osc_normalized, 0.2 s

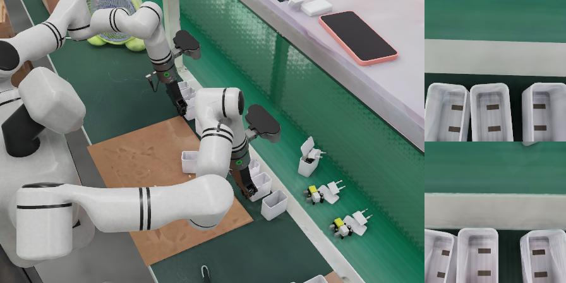R 431 -142 28, 21 1 -98, 5 -100 0, 10. L 419 209 28, 21 1 -98, 5 -100 0, 9. Camera 38 -714 902, 33 62 -71, 89 -47 0

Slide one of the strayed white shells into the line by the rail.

[0.013, -0.001, 0.004, 0.000, 0.000, 0.000, 0.70, 0.003, 0.008, 0.005, 0.000, -0.005, 0.005, 0.73]
